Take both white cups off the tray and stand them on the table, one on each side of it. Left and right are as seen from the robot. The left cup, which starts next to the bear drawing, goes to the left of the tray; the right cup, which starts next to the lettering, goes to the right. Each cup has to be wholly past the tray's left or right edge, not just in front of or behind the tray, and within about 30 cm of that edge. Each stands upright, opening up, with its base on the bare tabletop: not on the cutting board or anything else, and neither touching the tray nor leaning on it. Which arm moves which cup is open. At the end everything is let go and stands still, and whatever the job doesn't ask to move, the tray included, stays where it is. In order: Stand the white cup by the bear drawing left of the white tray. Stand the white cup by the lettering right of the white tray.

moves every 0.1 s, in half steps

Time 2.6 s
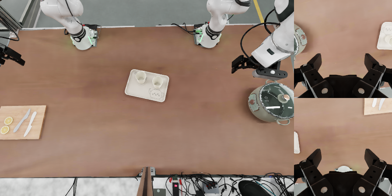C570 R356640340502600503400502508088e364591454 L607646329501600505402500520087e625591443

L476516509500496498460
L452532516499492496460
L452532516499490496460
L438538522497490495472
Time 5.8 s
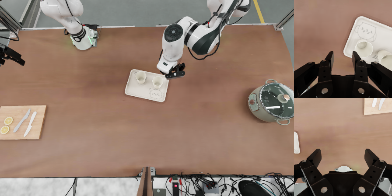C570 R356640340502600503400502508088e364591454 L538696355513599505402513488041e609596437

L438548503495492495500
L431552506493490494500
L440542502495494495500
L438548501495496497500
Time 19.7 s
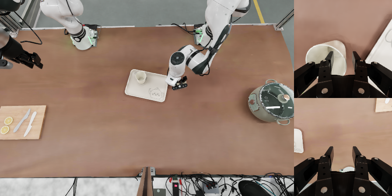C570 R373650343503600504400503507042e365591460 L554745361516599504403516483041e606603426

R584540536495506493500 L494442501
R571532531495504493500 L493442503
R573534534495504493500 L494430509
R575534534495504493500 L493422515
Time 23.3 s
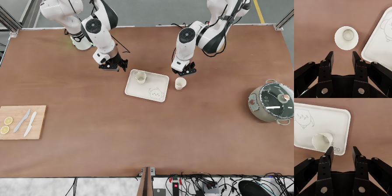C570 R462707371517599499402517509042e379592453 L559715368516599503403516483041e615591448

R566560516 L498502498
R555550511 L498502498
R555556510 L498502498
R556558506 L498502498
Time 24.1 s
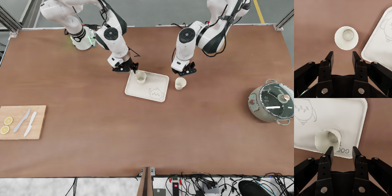C570 R475725377517599499402517510042e386597441 L559715368516599503403516483041e615591448

R528536492 L498502498
R522528490 L498502498
R519522490 L498502498
R516518491 L498502498
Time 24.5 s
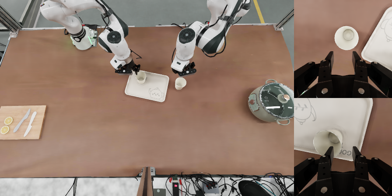C570 R477729377517599500402517510042e388599437 L559715368516599503403516483041e615591448

R516516491 L499500496
R516518491 L497500495
R514518491 L497498495
R513514488 L496498497
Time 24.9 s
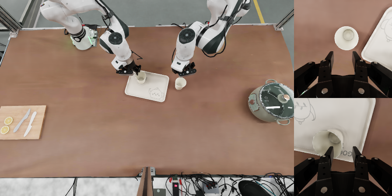C570 R478732378517599500402517510042e389600435 L559715368516599503403516483041e615591448

R511508488 L498500498
R509502488
R509500488
R509498488
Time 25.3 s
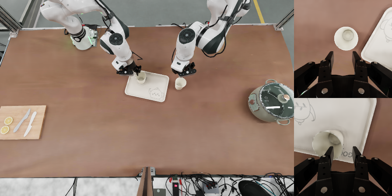C570 R479733377517599499402517510042e390600434 L559715367515599503403516483041e615591448

R508500491
R505500495
R503502496
hold
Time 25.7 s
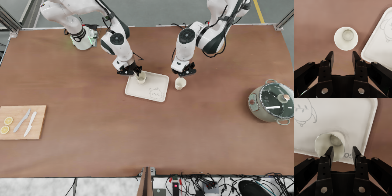C570 R480733376517599498402517510042e390601434 L559715367515599503403516483041e615591448

hold
hold
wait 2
R502516502
R506530501
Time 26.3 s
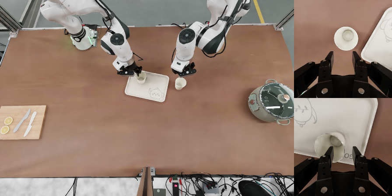C570 R480733376517599498402517510042e391601433 L559715367515599503403516483041e615591448

R505536503
R505540503
R506536501
R504530499
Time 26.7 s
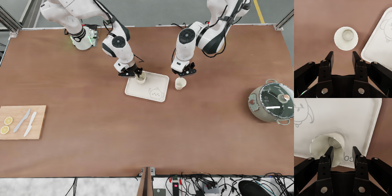C570 R480738376517599498402517510042e392603431 L559715367515599503403516483041e615591448

R505524497
R505520497
R504518499
R504518499
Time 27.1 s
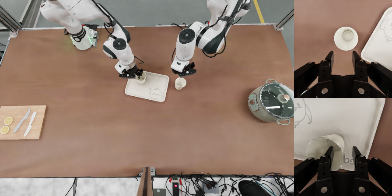C570 R481742376517599498402517510042e394605429 L559715367515599503403516483041e615591448

R504516499
R502510498
R502506498
hold
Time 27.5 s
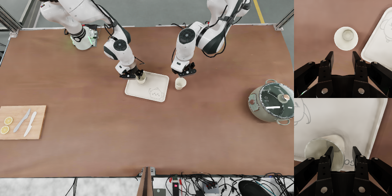C570 R481744376517599498402517510042e395606428 L559715367515599503403516483041e615591448

hold
R500500500500500500460
R500500500500500500460
R500502500500500502461
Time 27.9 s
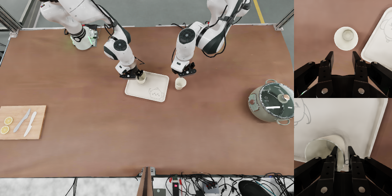C570 R481744376517599498402517510015e395606428 L559715367515599503403516483041e615591448

R500502500500500502477
R500500500500500500493
R500500500502500500494
R498480500502500500494
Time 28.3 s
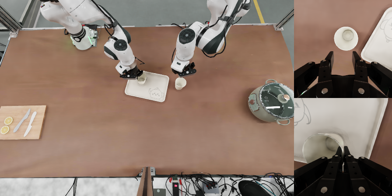C570 R482744376516599498402517510006e395606428 L559715367515599503403516483041e615591448

R498462500502500500494
R490436500
R479414504
R478422510
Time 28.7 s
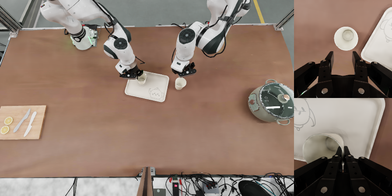C570 R482740374516599497402516511006e394605429 L559715367515599503403516483041e615591448

R479442514
R482466519
R483484521
R483492521504498499494
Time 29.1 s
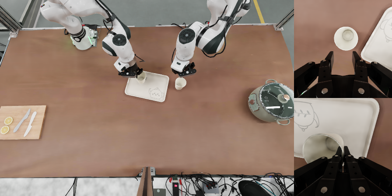C570 R481734373516599496402516511006e392602432 L559715367515599503403516483041e615591448

R483492521
R484490517
R487488512
R492490507
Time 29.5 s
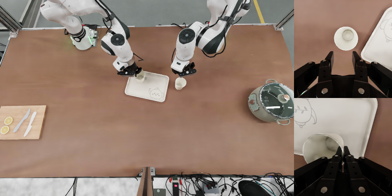C570 R480733376516599498402516511006e391601433 L559715367515599503403516483041e615591448

R497494504
hold
hold
R502504498
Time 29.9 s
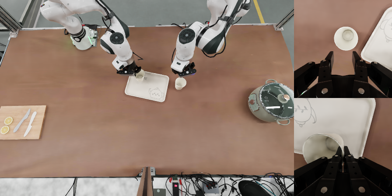C570 R479732376516599498402516511006e390600435 L559715367515599503403516483041e615591448

R502504498
R502504498
R502504498
R502504498
R503504496
R502504498
R502504498
R502504498
R503504496
R505502497
R505500497
R505498497
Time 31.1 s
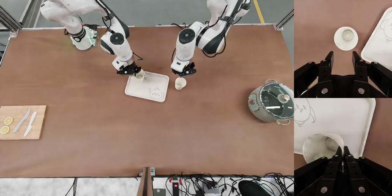C570 R479733376516599498402516511006e390601434 L559715367515599503403516483041e615591448

R505498495
R505498495
R475492493
R445488490
R437488491
R411484494
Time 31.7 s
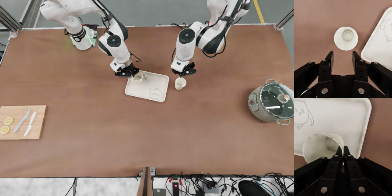C570 R475733374517599499402517511006e388600435 L559715367515599503403516483041e615591448

R398480501
R389478505
R408480509
R406482509
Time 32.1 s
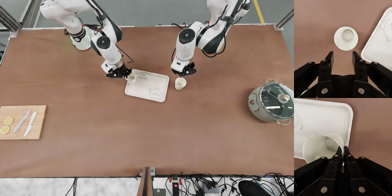C570 R463731372517599500402517511006e384597439 L559715367515599503403516483041e615591448

R404488509
R392492506
R409492503
R405496503
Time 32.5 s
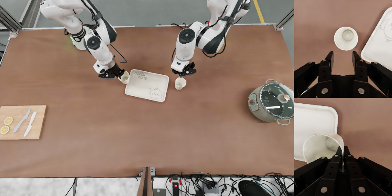C570 R451731371517599500402517511006e381595443 L559715367515599503403516483041e615591448

R403500504
R395506505
R413504504
R421512506
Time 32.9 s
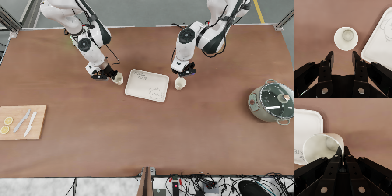C570 R441733370517599500402517511006e378594445 L559715367516599503403516483041e615591448

R431518506
R447516509
R459526510
R472530508
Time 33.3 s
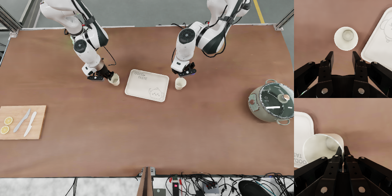C570 R434736370517599499402517511006e378594445 L559715367516599503403516483041e615591448

R480534508
R482538507
R485536505
R485532503
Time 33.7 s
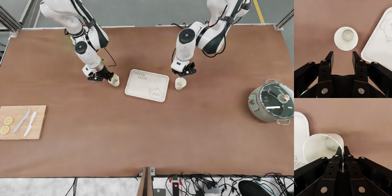C570 R433741370517599499402517511006e378595442 L559715367516599503403516483041e615591448

R485526503
R487524503
R487522503
R489520504
